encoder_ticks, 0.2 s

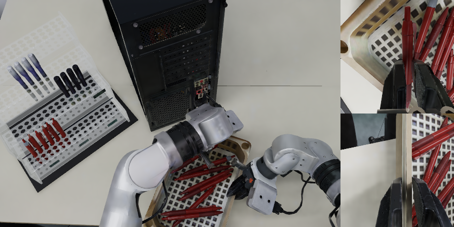R joints -69 -59 75 20 15 -63 63, 213 -75 76, -33 56 -76, 29 82 49, 9. L joints -113 10 -88 44 -71 88 -35, 303 -3 106, 2 1 -100, -84 -55 -3, 8. Camera 20 3 868, 45 8 -89, 5 -100 -7
1262,1378,2907,2279,2214,1327,2768,9,760,2162,1052,2547,1244,3045,1651,8

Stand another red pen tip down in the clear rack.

1262,1378,2907,2279,2214,1327,2768,0,767,2246,1140,2529,1200,2997,1677,0
